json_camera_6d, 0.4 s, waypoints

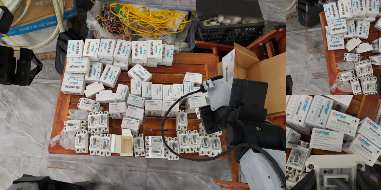R 197 42 595, -3 -14 99, 95 -31 -1, 45. L -272 -70 435, 7 -14 99, 99 16 -5, 98. Camera 703, 0 -36 -93
{"right": {"position": [0.197, 0.042, 0.595], "rotation": [-0.305, -0.941, -0.145, 0.952, -0.306, -0.013], "gripper": 0.045}, "left": {"position": [-0.272, -0.070, 0.435], "rotation": [0.153, -0.976, -0.154, 0.985, 0.163, -0.051], "gripper": 0.098}}

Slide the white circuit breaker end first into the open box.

{"right": {"position": [0.172, 0.045, 0.561], "rotation": [-0.586, -0.738, -0.333, 0.805, -0.577, -0.137], "gripper": 0.030}, "left": {"position": [-0.272, -0.070, 0.435], "rotation": [0.154, -0.976, -0.154, 0.985, 0.163, -0.051], "gripper": 0.098}}
